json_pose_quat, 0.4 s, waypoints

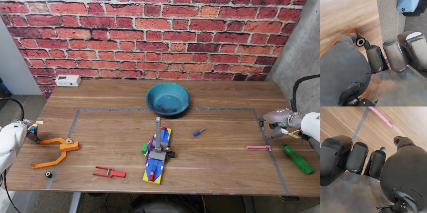R 506 -420 199, 0 1 -100, -100 7 0, 25, tips -19 -138 247, -16 -171 247, -3 -137 150, 18 -140 143, 34 -151 127. L 549 637 50, -12 23 -97, 82 58 4, 18, tips -43 152 235, -43 179 236, -19 146 142, 0 150 131, 19 159 122. Camera 41 8 890, 66 1 -75, 2 -100 0
{"right": {"position": [0.506, -0.420, 0.199], "rotation": [0.002, -0.682, 0.731, 0.001], "gripper": 0.025, "thumb": [-0.019, -0.138, 0.247], "index": [-0.016, -0.171, 0.247], "middle": [-0.003, -0.137, 0.150], "ring": [0.018, -0.140, 0.143], "little": [0.034, -0.151, 0.127]}, "left": {"position": [0.549, 0.637, 0.050], "rotation": [0.107, -0.454, -0.881, -0.076], "gripper": 0.018, "thumb": [-0.043, 0.152, 0.235], "index": [-0.043, 0.179, 0.236], "middle": [-0.019, 0.146, 0.142], "ring": [0.000, 0.150, 0.131], "little": [0.019, 0.159, 0.122]}}

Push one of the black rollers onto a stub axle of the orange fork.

{"right": {"rotation": [0.003, -0.682, 0.731, 0.001], "gripper": 0.028, "thumb": [-0.019, -0.139, 0.246], "index": [-0.016, -0.171, 0.246]}, "left": {"position": [0.551, 0.637, 0.043], "rotation": [0.107, -0.455, -0.881, -0.076], "gripper": 0.000}}
